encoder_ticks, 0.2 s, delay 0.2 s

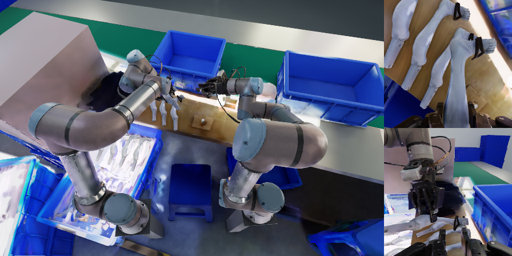R joints 77 -86 124 -160 -30 124, 562 -64 282, 44 78 -44, 88 -48 3, 24. L joints 70 -72 95 -118 -114 -227, 585 110 186, -8 -42 -90, 45 -82 34, 36. Camera -180 22 1066, 53 -3 -85, -7 -100 -1
2924,1073,3463,230,1703,3456,24,2839,1233,3124,701,746,-535,36

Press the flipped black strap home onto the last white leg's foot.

2873,1016,3475,357,1726,3363,24,2803,1223,3166,627,797,-519,20
